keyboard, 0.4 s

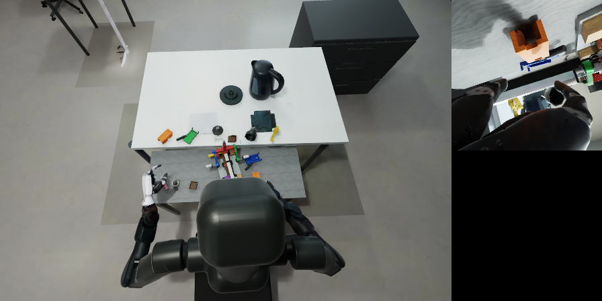R 181 1098 287, -5 51 86, -95 -29 11, 58, tips -1 91 169, -5 167 181, -10 98 117, -31 99 119, -48 100 120. L -314 939 305, 67 19 72, -48 -63 61, 44, tips -8 107 159, -6 174 167, 8 110 110, 33 113 109, 41 114 111. Camera 1092, -1 92 40, 100 2 0

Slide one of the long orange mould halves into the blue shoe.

R> a9 f19 s9 i3 q5 l8 z7 L> a20 r6 s9 k1 q1 l9 z6
